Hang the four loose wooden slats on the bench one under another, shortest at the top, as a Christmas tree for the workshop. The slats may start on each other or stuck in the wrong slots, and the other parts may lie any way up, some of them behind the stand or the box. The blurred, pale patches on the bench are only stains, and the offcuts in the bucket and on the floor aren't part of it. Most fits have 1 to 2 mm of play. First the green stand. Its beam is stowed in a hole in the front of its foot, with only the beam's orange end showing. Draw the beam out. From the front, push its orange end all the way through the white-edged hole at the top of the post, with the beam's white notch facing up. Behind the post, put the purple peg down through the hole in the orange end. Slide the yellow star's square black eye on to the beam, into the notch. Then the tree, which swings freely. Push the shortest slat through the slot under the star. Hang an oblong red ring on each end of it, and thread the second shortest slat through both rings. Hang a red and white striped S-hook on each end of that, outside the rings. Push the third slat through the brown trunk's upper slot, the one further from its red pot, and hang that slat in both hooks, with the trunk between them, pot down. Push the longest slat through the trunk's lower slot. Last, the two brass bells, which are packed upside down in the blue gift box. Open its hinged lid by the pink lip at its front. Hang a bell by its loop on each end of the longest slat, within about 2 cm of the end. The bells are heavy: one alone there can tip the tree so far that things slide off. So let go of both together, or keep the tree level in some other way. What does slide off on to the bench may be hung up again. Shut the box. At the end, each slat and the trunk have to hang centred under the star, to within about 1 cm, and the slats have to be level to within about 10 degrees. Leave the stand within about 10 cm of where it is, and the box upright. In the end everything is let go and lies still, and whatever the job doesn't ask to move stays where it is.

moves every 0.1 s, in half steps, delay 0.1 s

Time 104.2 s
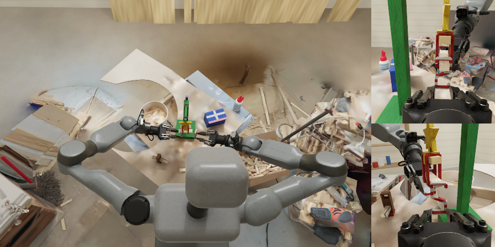C562 R513788389412534532534501594030e643714317 L492789389595531500500497400030e383716327

hold
R491496502
R484494503
R481494503
R482496500
R488500502
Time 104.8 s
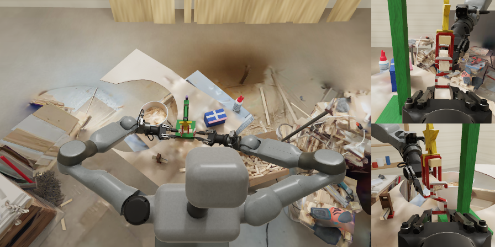C562 R510787389412534532535501594030e642713319 L492789389595531500500497400030e383716327

R494500502
R498500504
R498498507
R495500507502492499490
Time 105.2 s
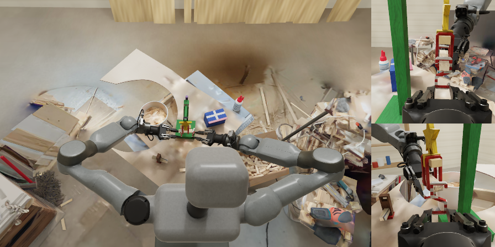C562 R510787390412534532535501594030e641712321 L492789389595531500500497400030e383716327

R493500504502486499490
R492500506502484499490
R491500508500484500490
R492500506500484500490
